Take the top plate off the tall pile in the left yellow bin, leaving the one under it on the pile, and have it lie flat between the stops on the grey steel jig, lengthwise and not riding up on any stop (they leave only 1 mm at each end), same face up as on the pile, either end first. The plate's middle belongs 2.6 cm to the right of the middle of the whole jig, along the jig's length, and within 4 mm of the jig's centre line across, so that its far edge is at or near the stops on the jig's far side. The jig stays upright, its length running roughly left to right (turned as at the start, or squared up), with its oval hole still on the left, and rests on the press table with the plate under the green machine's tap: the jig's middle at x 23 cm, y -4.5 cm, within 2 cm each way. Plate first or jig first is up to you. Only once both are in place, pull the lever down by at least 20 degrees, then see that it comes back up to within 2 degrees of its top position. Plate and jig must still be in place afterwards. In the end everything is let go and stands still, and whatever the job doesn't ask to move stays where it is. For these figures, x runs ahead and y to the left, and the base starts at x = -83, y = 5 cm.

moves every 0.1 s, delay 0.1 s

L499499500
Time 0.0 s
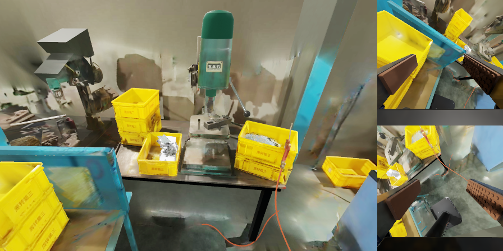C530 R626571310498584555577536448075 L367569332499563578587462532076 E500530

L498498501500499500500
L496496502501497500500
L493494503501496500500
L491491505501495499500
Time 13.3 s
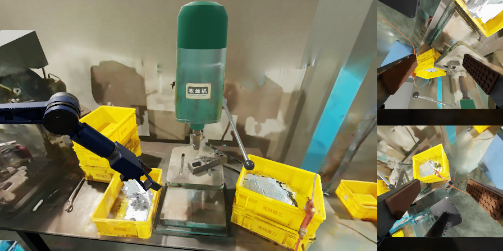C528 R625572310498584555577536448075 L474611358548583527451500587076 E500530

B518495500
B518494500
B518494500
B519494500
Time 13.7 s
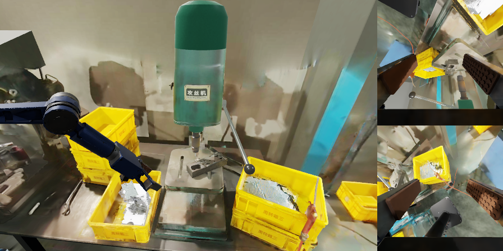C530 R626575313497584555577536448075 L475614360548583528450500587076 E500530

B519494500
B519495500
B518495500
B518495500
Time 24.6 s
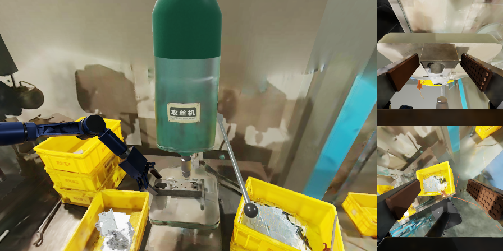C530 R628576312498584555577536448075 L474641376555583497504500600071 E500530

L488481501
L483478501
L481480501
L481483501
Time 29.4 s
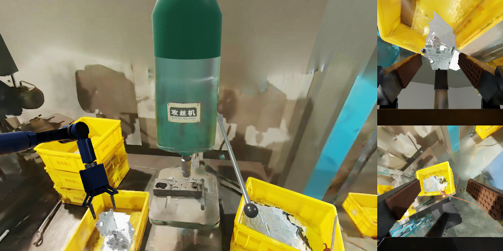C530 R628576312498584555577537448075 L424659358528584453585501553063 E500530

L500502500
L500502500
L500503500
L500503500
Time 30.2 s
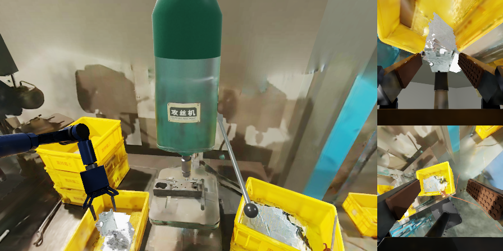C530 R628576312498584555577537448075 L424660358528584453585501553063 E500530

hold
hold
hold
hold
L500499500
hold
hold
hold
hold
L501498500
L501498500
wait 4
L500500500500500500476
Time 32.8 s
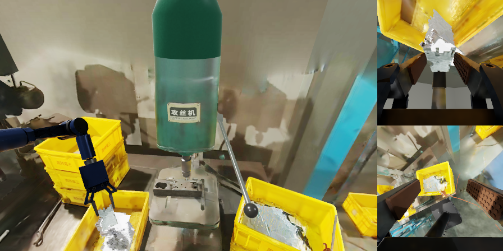C530 R628576312498584555577537448075 L426653359530584455582502557049 E500530

L518481511501484500490
L518483512501483500490
L517484511501483501490
L518484511501483501490
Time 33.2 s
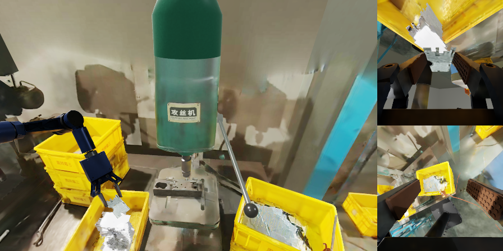C530 R628576312498584555577536448075 L434645364539585465565502576049 E500530

L518483511501483500490
L518484511501484501490
L517484511501483501490
L517484511501483501490
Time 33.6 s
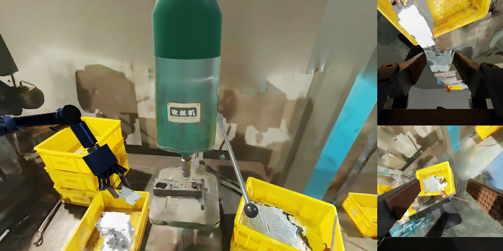C530 R628576312498584555577536448075 L442638369546586477542502591049 E500530

L517483511501483501490
L518483511501484500490
L518484510501484500490
L514487508501486501490
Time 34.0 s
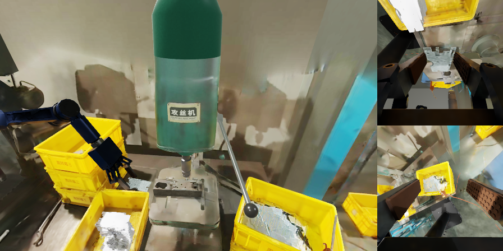C530 R628576312498584555577536448075 L450631374549586491516501599049 E500530

L511490507501490501490
L506494504501495500490
hold
hold
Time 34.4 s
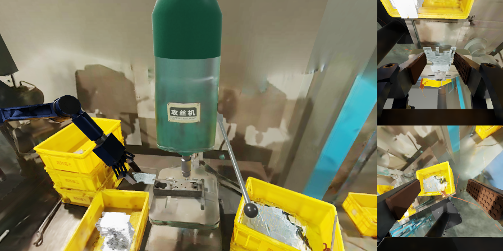C530 R628576312498584555577536448075 L454628376549587498503500600049 E500530

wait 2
L506501500
L512502500500501501490
L514502499
L508501499
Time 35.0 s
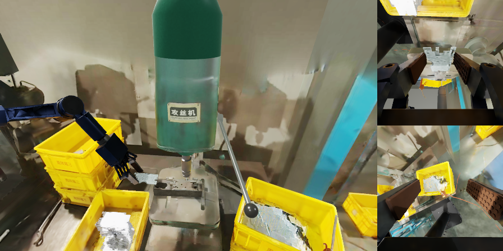C530 R628576312498584555577536448075 L457628376549587498504500600049 E500530

L508501499
L512502500
L514502500
L514502499
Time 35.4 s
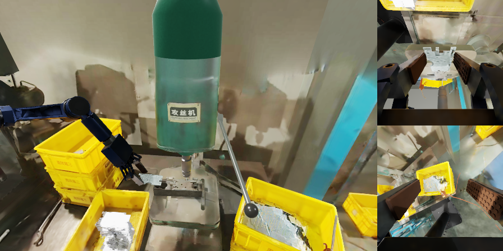C530 R628576312498584555577536448075 L461629376549587498504500600049 E500530

L514502499500501500490
L510501499
L510501499
L512502500
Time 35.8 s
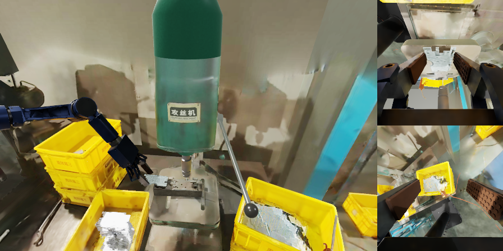C530 R628576312498584555577536448075 L466630376549587497505500600049 E500530

L514502499
L514502499500501501490
L508501500
L509501500
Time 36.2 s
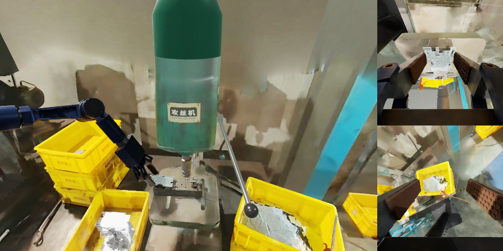C530 R628576312498584555577536448075 L472630376548588497506500600049 E500530

L512501499
L514502498
L511502499
L511501499
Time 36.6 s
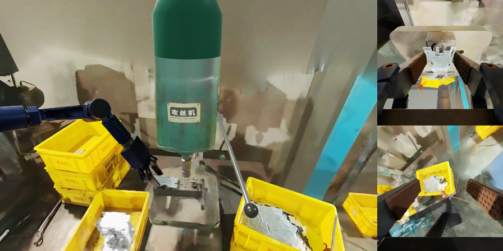C530 R628576312498584555577536448075 L476631375548588497506500600049 E500530

L512501500
L511501499
L509501499
L509501499
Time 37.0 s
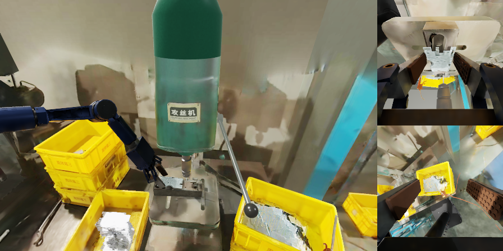C530 R628576312498584555577537448075 L481632375548588497506500600049 E500530

L508500500
L507501500
L507501500
L506500499
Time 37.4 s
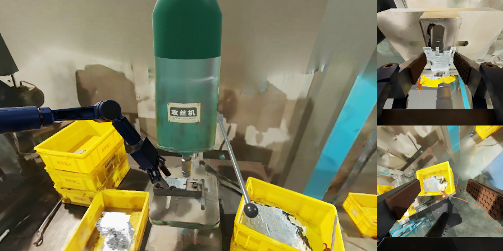C530 R628576312498584555577537448075 L484632375548588497506500600049 E500530

L504500499
L504500500
L504500500
L504501500
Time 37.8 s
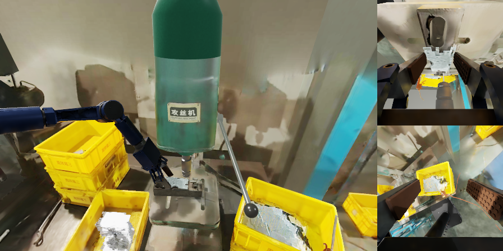C530 R628576312498584555577537448075 L486632375548588497506500600049 E500530

L504501500
L504500500
L503500500
L502500500
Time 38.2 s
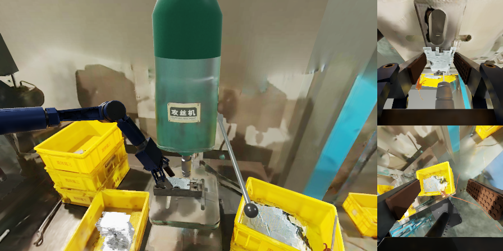C530 R628576312498584555577537448075 L487632375548588497506500600049 E500530

L502500500
L502500500
L502500499
L503500499
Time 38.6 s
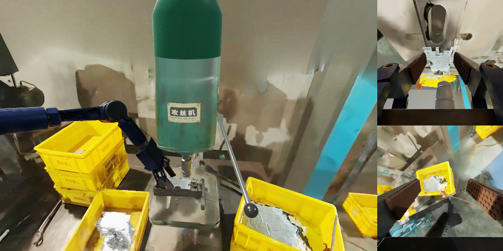C530 R628576312498584555577537448075 L488632375548588497506500600049 E500530

L503500500
L503500500
L502500500
L502500500
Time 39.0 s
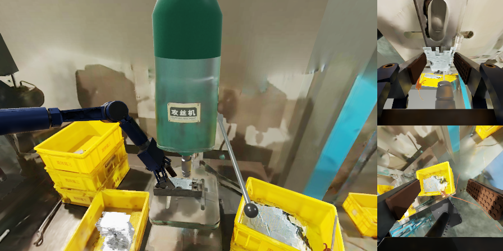C530 R628576312498584555577537448075 L489632375548588497506500600049 E500530

L502500500
L503500500
L502500500
hold
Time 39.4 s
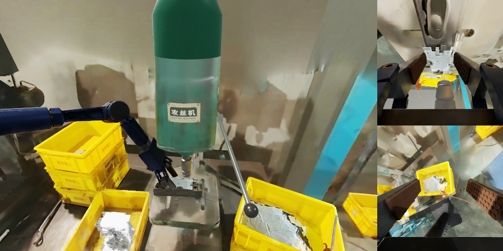C530 R628576312498584555577537448075 L490632375548588497506500600049 E500530

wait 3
L502501500
L504502500
L505502500
L503501500
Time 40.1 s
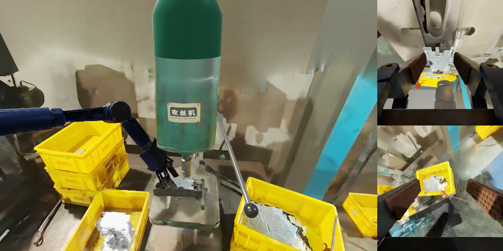C530 R628576312498584555577537448075 L491633375548588497506500600049 E500530

L502500500
L503501500500499499490
L503501500
L503500500
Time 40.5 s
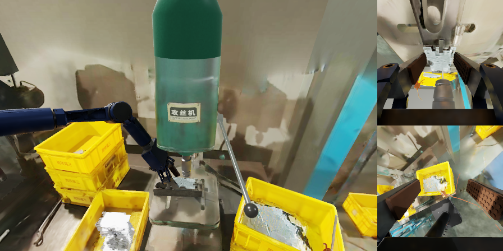C530 R628576312498584555577537448075 L493633375549587498505500600049 E500530

L502501500
L502501500
L503500500
L502500499
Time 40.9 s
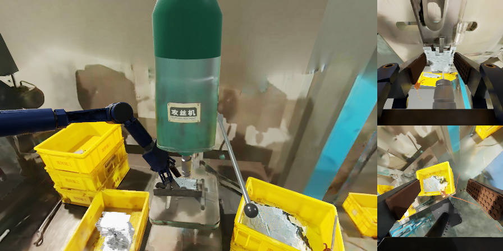C530 R628576312498584555577537448075 L494633375549587498505500600049 E500530

L502501500
hold
L501501500500500498490
L501502500
